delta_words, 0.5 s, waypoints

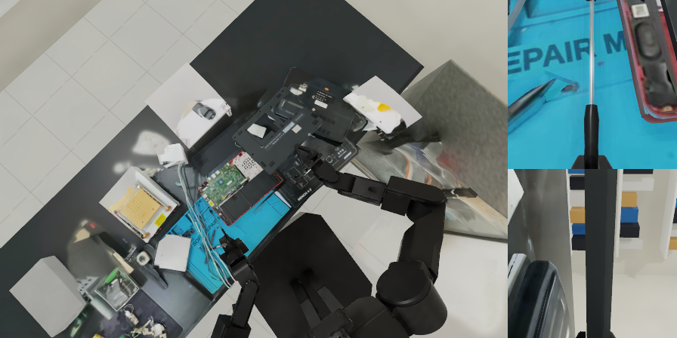R 166 1075 215, -70 8 71, -6 -100 6, 9. L -107 1175 -129, -40 70 60, 84 0 55, 6. Camera 1194, 0 99 12, 100 0 0

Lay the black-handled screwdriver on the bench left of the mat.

R right 35 up 3 away 57 tipaway 1 ccw 2 tipleft 1 close 9 L down 4 near 1 ccw 1 tipright 1 close 6
